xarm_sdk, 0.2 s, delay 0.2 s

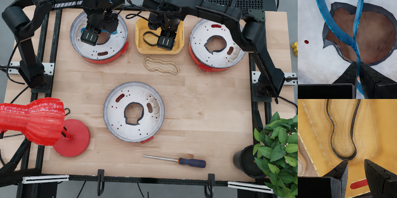R 213 -63 96, 12 -3 -99, 96 -25 13, 20. L 228 250 73, 7 23 -97, -97 26 -1, 3. Camera -273 17 1012, 22 0 -98, 3 -100 1
right.set_servo_cartesian([213.4, -63.0, 96.4, 172.8, 0.1, 75.6])
right.set_gripper_position(212)
left.set_servo_cartesian([228.2, 249.6, 73.1, -179.4, 13.9, -104.9])
left.set_gripper_position(29)

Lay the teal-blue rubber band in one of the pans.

right.set_servo_cartesian([219.6, -62.9, 55.1, 172.3, -0.1, 76.8])
right.set_gripper_position(219)
left.set_servo_cartesian([227.5, 250.2, 72.9, -179.4, 13.9, -105.0])
left.set_gripper_position(514)
